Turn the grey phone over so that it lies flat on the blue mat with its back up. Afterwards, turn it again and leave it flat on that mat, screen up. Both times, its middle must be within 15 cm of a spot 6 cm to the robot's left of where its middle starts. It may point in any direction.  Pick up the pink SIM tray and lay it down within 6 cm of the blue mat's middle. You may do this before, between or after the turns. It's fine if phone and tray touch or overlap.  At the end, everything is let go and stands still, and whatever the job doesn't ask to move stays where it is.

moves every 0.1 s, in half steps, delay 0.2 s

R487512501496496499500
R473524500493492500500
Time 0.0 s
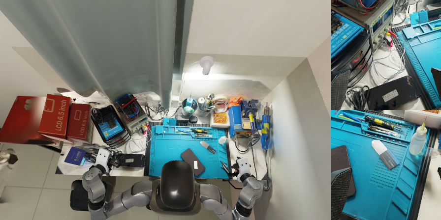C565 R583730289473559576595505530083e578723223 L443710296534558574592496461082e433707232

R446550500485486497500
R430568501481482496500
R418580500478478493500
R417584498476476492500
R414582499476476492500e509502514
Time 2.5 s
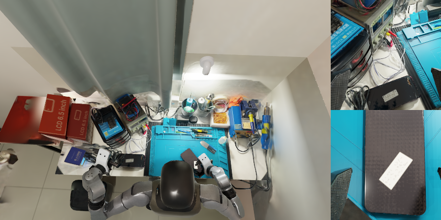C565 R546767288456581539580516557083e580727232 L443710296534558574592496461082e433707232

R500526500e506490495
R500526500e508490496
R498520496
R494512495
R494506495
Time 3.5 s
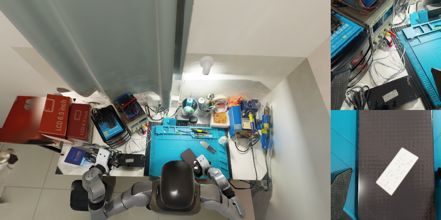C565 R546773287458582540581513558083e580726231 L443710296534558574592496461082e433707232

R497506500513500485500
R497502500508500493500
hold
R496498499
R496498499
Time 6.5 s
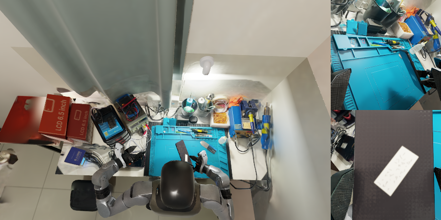C565 R527753295420534550557568545075e569735230 L473723303577523560557432454082e439724237

R453446517501504563490 L585532516490516446500
R455446517501502563490 L587530514490518446500
R457446515501502563490 L586530511492518447500
R459448515502502558490 L582528510492518450500
R463452513503502554490 L576528508494516454500
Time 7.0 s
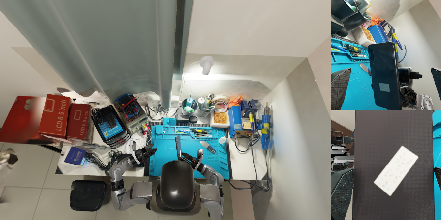C565 R519745299416503554530586541075e561739231 L489729307585494552521413455082e449736242

R471458509503500540490 L564520507496514462500
R478466503503498530490 L556516504496512468500
R486472499504498518490 L539504501501510478500
R490476497506496512490 L530498500502508484500
R494478498506496509490 L520492497504506491500
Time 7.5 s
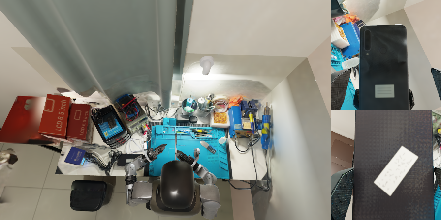C565 R514740301421482558507592538075e554742232 L502736309583470547489409461082e460743246

R492480497506496509490 L515488496505506494500
R492480497506496509490 L511486495505504496500
R492480497507496508490 L508486496505504496500
R496484499505498506490 L508484496505504496500
R497490500 L508484496505504496500
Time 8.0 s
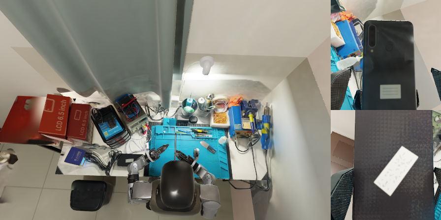C565 R514739301421480557505592539075e554742232 L504737309583468546486409462082e461744247

R498494499 L508486496
R498496499 L505490496
L503494500
hold
hold
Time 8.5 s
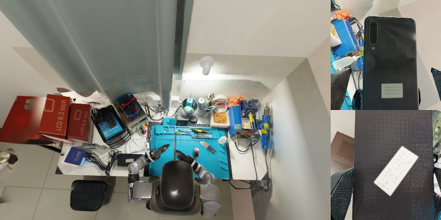C565 R513738301421477556502591541075e553742233 L505735309583466544485410460082e462744247

hold
hold
L513498499
L524496498502500501500
L528498499
L526502499
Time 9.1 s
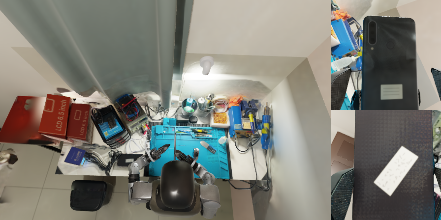C565 R513738301421477556502591541075e553742233 L507734309583465544483410460082e463745247

L523504499
L523502499
L517500497
L512498494
L509496494501498506500
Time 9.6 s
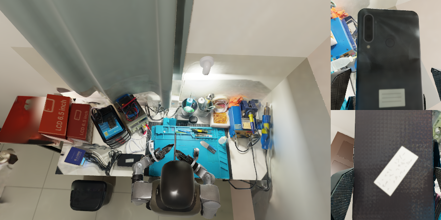C565 R513738301421477557502591541075e553742233 L511734309583465543484410459082e466745247

L509494494500498507500
L508496496500496510500
L508498496499494514500
L510502497501492516500
L508504499501492516500
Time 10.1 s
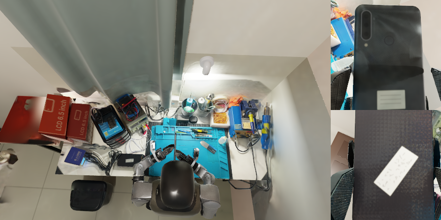C565 R513737301421476556502591541075e553742233 L513733308584471546491410458082e467745245

L506504499500496510500
L503504500501498506500
L501504498
L501504498
hold
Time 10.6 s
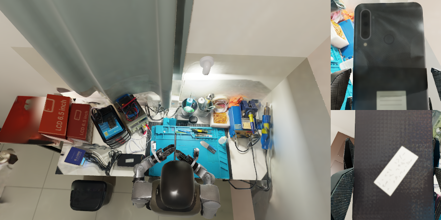C565 R513737301421476556502591541075e553742233 L514733308584475548498410457082e467745244

hold
hold
hold
hold
L500500500500500500460
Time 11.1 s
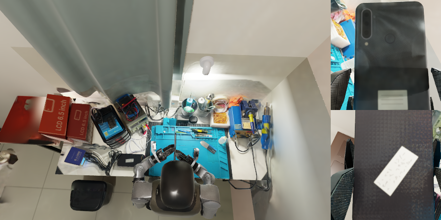C565 R513737301421476556502591541075e553742233 L514733308584476548499410457082e468745244

L500500500500500500460
L500498500500500500460
L500498500500500500460
L500498500500502500460
hold
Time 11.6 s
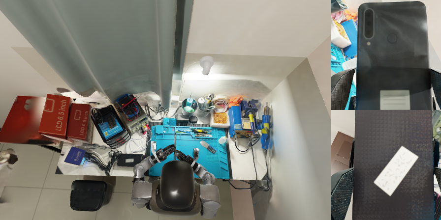C565 R513737301421476556502591541075e553742233 L514734308584477549500409458075e468745243

hold
hold
hold
R500502500500500500514
R500502500500500500508
R500502500498500499506
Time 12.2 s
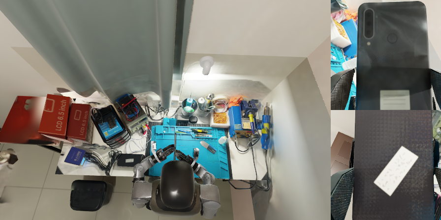C565 R513737301421476556502591541075e553742233 L514734308584477549500409458075e467745244

hold
hold
hold
R520498500
R541498498
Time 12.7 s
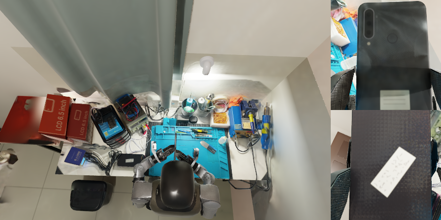C565 R513738301421477556502591541081e554742233 L514733308585477548499409458075e467745244

R573488492
R595478485
R611462477 L501504498501500506490
R617456472 L501508498505502511490
R617452472 L501520498510508527490
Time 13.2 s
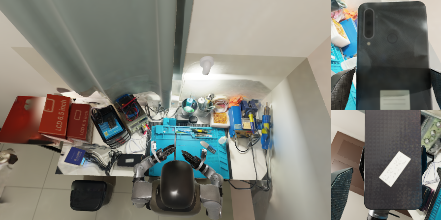C565 R528735298420478556503592540081e563738231 L514734308585477548499409458075e466745245

R616452474 L502528497514512538490
R603456479505504504500 L502534494517516547490
R589462483 L503536492518516550490
R564474490 L502538494519516551490
R548482493 L501540496518516550490
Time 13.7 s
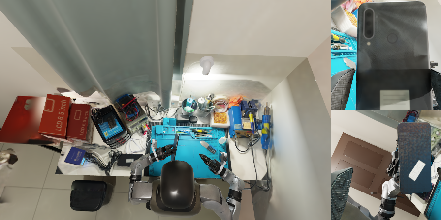C565 R549727292420476555501591541081e575730229 L514739308592497538519417448075e461744249

R528492496 L500540497518516553490
R518494499 L500540497518514553490
R513496502 L497540498518514553490
R512498501 L496540499518514553490
R510498503 L496542499520514554490
